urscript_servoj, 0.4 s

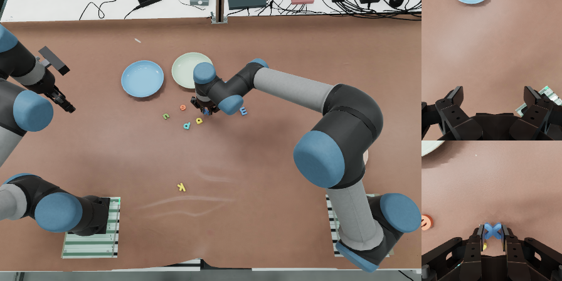R joints -137 -46 78 -122 -90 59, 440 71 45, 0 0 -100, -27 -96 0, 23. L joints -205 -116 116 -90 -89 18, 337 522 332, 0 2 -100, -68 -73 -2, 85. Camera -50 36 1046, 33 2 -94, 0 -100 -2
servoj([-2.3927, -0.7986, 1.3639, -2.1351, -1.5692, 1.0271]) # right
rq_move(186) # right
servoj([-3.5731, -2.0162, 2.0170, -1.5642, -1.5505, 0.3154]) # left
rq_move(0) # left

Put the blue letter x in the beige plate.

servoj([-2.5032, -1.1066, 1.7728, -2.2367, -1.5693, 1.1511]) # right
rq_move(254) # right
